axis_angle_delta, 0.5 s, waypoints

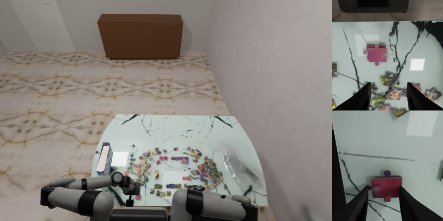R 220 -282 18, 1 0 -100, 100 8 1, 36. L 229 105 88, 2 0 -100, 1 100 0, 41. Camera -105 -69 1245, 67 -2 -74, 0 -100 3

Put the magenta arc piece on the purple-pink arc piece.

right position: 0.0 0.0 0.4; gripper: 5.0
left gripper: 4.2
